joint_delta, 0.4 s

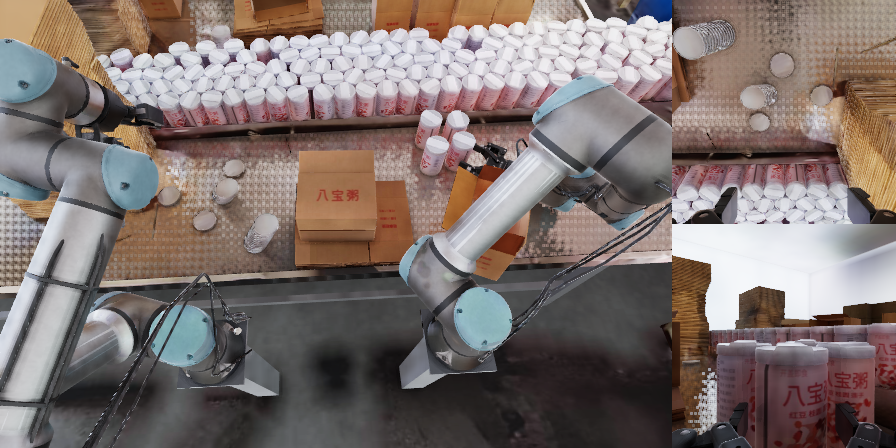R joints 33 -48 107 -58 -22 -1, 529 -421 60, 57 82 0, 82 -57 0, 74. L joints 72 -127 113 -104 -81 -15, 371 373 423, 50 1 -87, 0 100 1, 88. Camera -190 -13 1020, 47 0 -88, -5 -100 -2

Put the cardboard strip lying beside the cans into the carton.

R495487500512495500502 L500500500500500500501
